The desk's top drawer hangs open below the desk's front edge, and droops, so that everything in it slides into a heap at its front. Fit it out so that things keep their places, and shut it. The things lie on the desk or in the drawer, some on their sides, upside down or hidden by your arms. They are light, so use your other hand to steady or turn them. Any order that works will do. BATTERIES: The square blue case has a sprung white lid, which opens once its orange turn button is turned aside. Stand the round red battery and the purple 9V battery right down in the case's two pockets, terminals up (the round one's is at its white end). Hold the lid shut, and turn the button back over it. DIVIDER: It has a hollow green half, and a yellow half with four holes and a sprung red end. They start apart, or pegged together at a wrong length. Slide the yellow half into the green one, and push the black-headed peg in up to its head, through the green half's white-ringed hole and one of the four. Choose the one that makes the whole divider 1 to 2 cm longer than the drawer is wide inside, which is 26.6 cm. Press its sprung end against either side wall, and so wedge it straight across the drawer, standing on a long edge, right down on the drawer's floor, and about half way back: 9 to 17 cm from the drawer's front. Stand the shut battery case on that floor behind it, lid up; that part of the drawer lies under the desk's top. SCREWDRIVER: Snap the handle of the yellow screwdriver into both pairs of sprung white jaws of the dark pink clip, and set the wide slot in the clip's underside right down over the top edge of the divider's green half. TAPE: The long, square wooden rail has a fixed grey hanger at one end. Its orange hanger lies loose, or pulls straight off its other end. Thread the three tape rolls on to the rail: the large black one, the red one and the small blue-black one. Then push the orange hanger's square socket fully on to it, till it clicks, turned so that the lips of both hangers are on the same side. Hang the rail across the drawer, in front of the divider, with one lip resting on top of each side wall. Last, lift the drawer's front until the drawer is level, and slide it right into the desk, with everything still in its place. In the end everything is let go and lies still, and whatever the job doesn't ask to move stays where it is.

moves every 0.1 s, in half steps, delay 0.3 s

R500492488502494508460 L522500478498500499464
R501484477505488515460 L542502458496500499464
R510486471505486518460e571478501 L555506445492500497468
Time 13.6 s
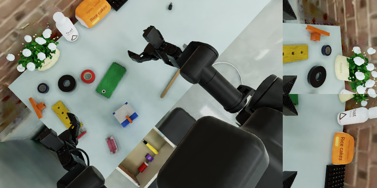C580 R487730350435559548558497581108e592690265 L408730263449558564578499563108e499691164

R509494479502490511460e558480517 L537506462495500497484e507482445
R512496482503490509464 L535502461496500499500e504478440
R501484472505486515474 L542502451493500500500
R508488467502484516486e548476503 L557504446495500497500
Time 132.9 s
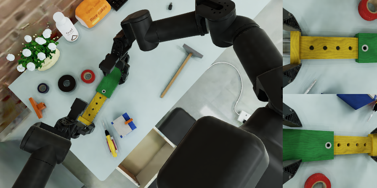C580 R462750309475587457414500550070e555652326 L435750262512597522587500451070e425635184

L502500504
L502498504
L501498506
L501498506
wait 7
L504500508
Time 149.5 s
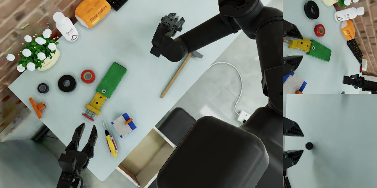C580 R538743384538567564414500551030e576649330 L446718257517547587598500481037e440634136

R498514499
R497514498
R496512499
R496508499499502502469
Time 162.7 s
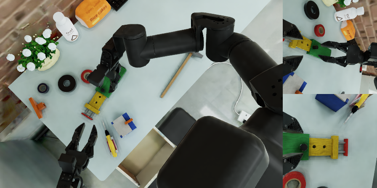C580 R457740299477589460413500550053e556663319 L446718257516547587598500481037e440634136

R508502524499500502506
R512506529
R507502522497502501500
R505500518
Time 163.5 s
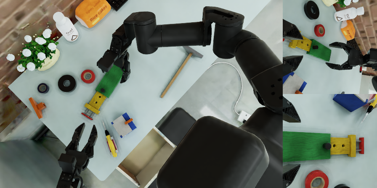C580 R463743310476588458414501552087e562662321 L446718257516547587598500481037e440634136

R501498513
R497498508
R494496501
R494494501
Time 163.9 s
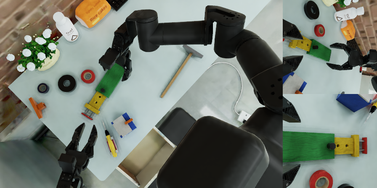C580 R465744312476588458415501552087e562662322 L446718257516547587598500481037e440634136

R494494501
R494494501
R494494501
R494494501
R496496499
R496496499
hold
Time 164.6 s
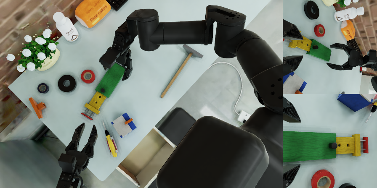C580 R465744313476587458415501552087e563662322 L446718257516547587598500481037e440634136

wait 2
R497508501
R497518501
R500522500
R502516497
R502516497
R499516497
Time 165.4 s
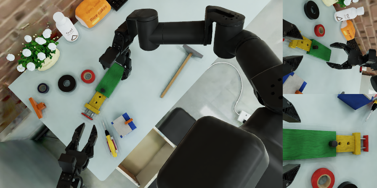C580 R464745314474587458415500553087e562662321 L446718257516547587598500481037e440634136

R502520497
R502520497
R502518497
R501510498499500502460
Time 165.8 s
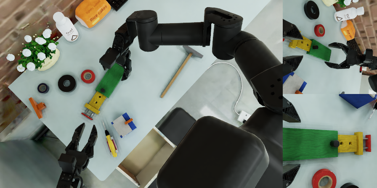C580 R463748314474587458415500553087e561663320 L446718257516547587598500481037e440634136

R501506498499500502460
R503504499500500500460
R504500501501500498460
R504498498500500500460
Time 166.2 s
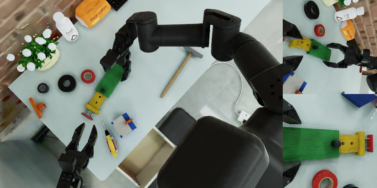C580 R463750313474587458415500552076e560663320 L446718257516547587598500481037e440634136

R504498498500498500460
R503502499
hold
hold
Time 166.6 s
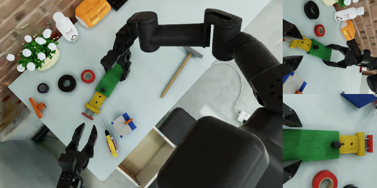C580 R464749313474587458415500552070e561663320 L446718257516547587598500481037e440634136

hold
L491514525495506497500
L481528550487514494500
L474524562486516496500
R500470500 L471506548481518497500
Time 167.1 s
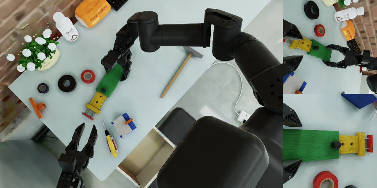C580 R464750313474587458415500552070e561663320 L446719257518548586598499480037e439634137

R500440500 L472496535472520496500
R495450504 L476486525484512499500
R485454490507496512490 L478474515484512499500
R483450472510490518490 L482476498470516495500
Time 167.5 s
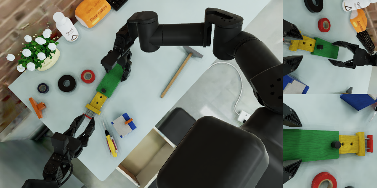C580 R465747313475587458414501552070e562663321 L443724265531559575594490469037e434638147

R477450459514484526490 L472454503467514495500
R475464457517484528490 L472448499467510495500
R476470449517482528490 L473446487465506491500
R477472447516480527490 L475442484464502489500
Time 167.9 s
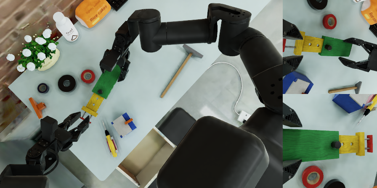C580 R461736309469587461412490547070e566660323 L439721266540570559590480462037e430636155

R476470449516480527490 L474442478466496490500
R477472451517482528490 L475442476466494490500e486476546
R476470449517482528490 L495474482469494489500e491492549
R477472447516482527490 L514504497475494491500
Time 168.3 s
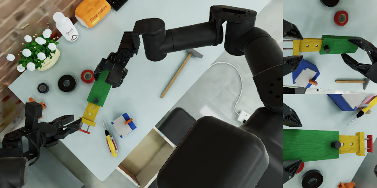C580 R455729300456583467412466533070e570661323 L435711261548580536587463466037e426630165

R475470447516480527490 L517512497484498495500
R476472449516480527490 L504504501
R476470449517482528490
R473468446517482528490
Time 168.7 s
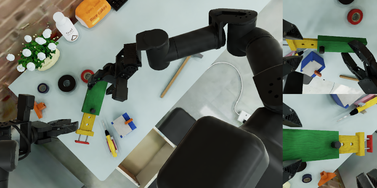C580 R449723290443577471418445515070e572661323 L435707258553582522585452478037e424628174

R485482464509488515490
R487484470507490514490e498512492
R482478473510490518490e498512492
R483478465508488517490
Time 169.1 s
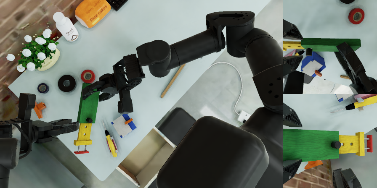C580 R445718281433569472429430498070e572662322 L435707258553582521585451479037e424628175

R490488479505494511490
R492488483503496509490
R491488485505494511490
R490490482504494508490
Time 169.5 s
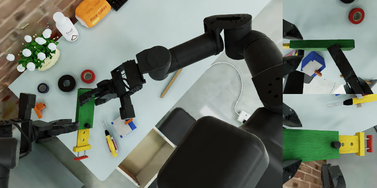C580 R442714276428564472437423488070e571664321 L435707258553582521585451479037e424628175

R491490485504496508490
R492488487503496509490
R493490488503496507490
R494490487503496507490
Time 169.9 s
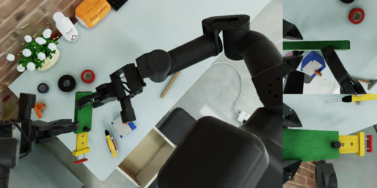C580 R440713273426560471442420483070e570664321 L435707258553582521585451479037e424628175

R492490490503496507490
R497494493
R498496499
hold
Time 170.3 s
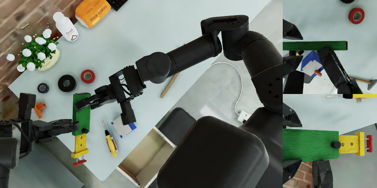C580 R439711271424558471446418480070e569664320 L435707258553582521585451479037e424628175

hold
L509514504501498498500
L514526507
L520528506
L512516503
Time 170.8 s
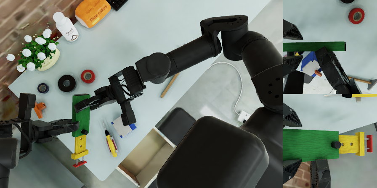C580 R439711270423557470447418479070e569664320 L435708258553582521585451479037e424628175

L509512504
L510514507
L511516505
L509514504
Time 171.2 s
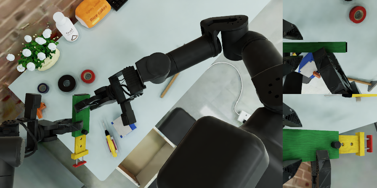C580 R439711270423557470447418479070e569664320 L438712259553582521585451480037e424630176

L509514504503498499500
L508514505
L508510503
L506504502500500500463
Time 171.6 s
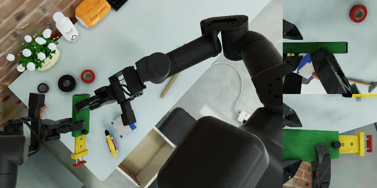C580 R439711270423557470447418479070e569664320 L439715260553582522585451479037e424632176

L503502502500500500463
L502502501500500500474
L502502501500500500481
L503502499500500500481
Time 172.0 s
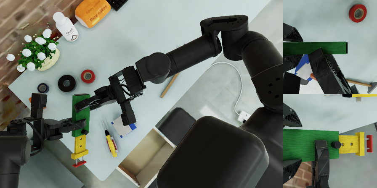C580 R439711270423557470447418479070e569664320 L440716260553582523585451480023e425633176

L503502499500500500481
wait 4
R498500499500500500516
R498500499500500500516
R498500499500500500514
R500502500500500500507
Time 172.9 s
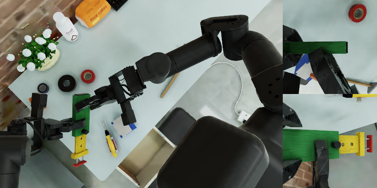C580 R439711271423557470447418479070e569664320 L440716260553582523585451480020e425633176

R503504499
R503504499
R503504499
R502504501
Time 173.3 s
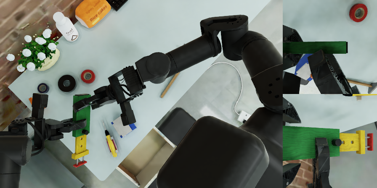C580 R438710270423556470448417479085e569664321 L441717260553582522585451480020e425633176

R521492509 L492512483
R541476515 L485526464503502499490
R543476519 L511524447500504500490
R537480517 L545512446500504500490
R533482515 L560502449501506498490
R522490510 L538500465
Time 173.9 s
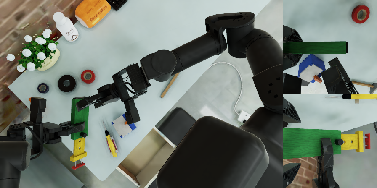C580 R443707272423556470448417479085e573662322 L439719256553582523585452478020e425633172

R509500504 L538500468502504501490
R504504501 L546500459
R503504502 L558500448501504498490
R503504502 L539500466
